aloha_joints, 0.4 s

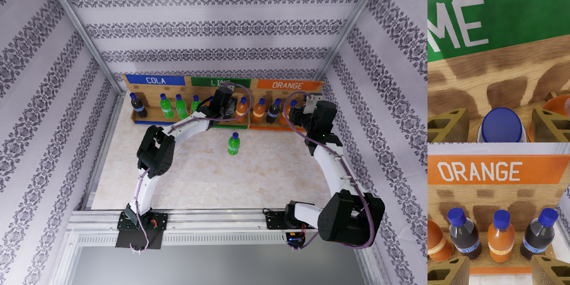R joints -9 71 50 -5 -4 -2, 399 -356 228, 90 -7 -43, -7 -100 1, 48. L joints -38 127 104 -5 -18 -9, 521 -60 166, 84 -30 -45, -34 -94 -1, 49. Camera -104 1 848, 49 1 -87, 0 -100 -1
[-0.659, 2.209, 1.810, -0.083, -0.310, -0.156, 0.51, -0.161, 1.236, 0.881, -0.084, -0.069, -0.041, 0.50]

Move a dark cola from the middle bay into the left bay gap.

[-0.660, 2.208, 1.816, -0.085, -0.307, -0.159, 0.00, -0.015, 1.058, 0.745, -0.121, -0.164, -0.059, 0.51]
